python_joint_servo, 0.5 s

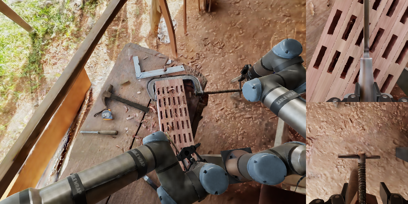R joints -81 -83 -129 -58 90 102, 398 -471 117, 0 0 -100, -100 5 0, 50. L joints -162 -99 -113 -58 90 -97, 27 -115 114, 0 0 -100, 41 -91 0, 22. Camera 113 40 897, 30 -4 -95, -13 -99 0
right.servo_j([-1.413, -1.453, -2.248, -1.010, 1.571, 1.774])
right.gripper.move(0.050)
left.servo_j([-2.826, -1.730, -1.972, -1.015, 1.569, -1.687])
left.gripper.move(0.022)

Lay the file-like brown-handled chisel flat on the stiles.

left.servo_j([-2.826, -1.744, -1.985, -0.989, 1.569, -1.687])
left.gripper.move(0.000)
